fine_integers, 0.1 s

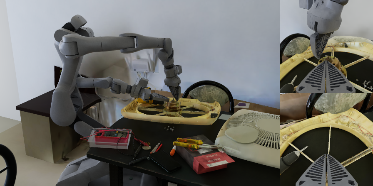R 585 158 122, 24 23 -94, 83 -56 8, 1. L 521 121 123, 97 1 -25, 1 -100 0, 0. Camera 549 -1764 855, -10 93 -34, 99 11 0
58496,15784,12178,-26515,-14303,-4980,97,52092,12143,12340,-24753,-79,-19257,0

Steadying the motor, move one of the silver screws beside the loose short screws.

58489,15521,12056,-26524,-14313,-4983,1724,51897,12056,11747,-24932,-44,-19082,0
